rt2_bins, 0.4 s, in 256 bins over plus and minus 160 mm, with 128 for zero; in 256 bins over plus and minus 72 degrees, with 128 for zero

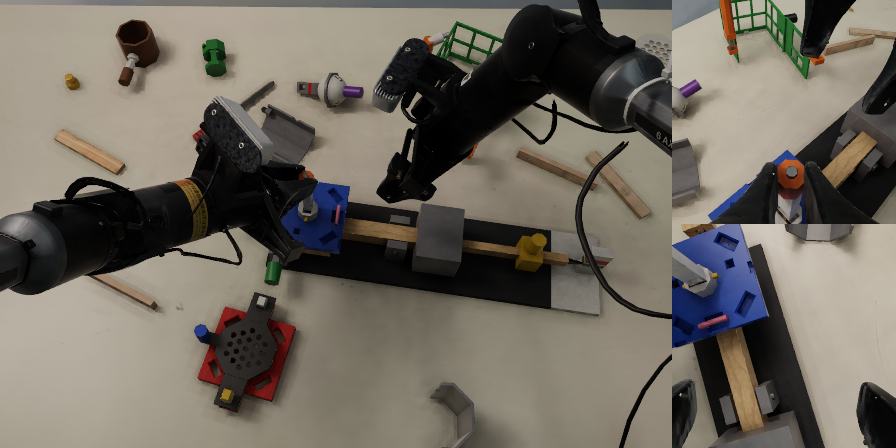R 358 -65 130, 7 43 -90, 87 -47 -16, 90. L 327 51 142, 50 -71 -50, -81 -59 4, 15. Camera -4 23 705, 44 -2 -90, -1 -100 1

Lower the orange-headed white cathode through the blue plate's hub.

0 128 128 128 128 128 128 24 127 129 127 129 129 128 255
